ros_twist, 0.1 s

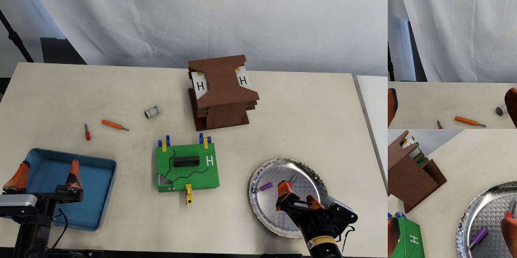R 182 -286 208, 88 5 -47, -22 -83 -51, 100. L 205 311 286, 100 6 -1, 6 -100 -3, 100. Camera 7 -12 878, 46 -1 -89, 3 -100 2

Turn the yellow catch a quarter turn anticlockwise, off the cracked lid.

right_twist: {linear: {x: 0.053, y: 0.129, z: 0.037}, angular: {x: -0.08, y: 0.65, z: 0.43}}
right_gripper: {position: 0.100}
left_twist: {linear: {x: 0.104, y: 0.051, z: 0.039}, angular: {x: -0.53, y: 0.41, z: 0.30}}
left_gripper: {position: 0.100}
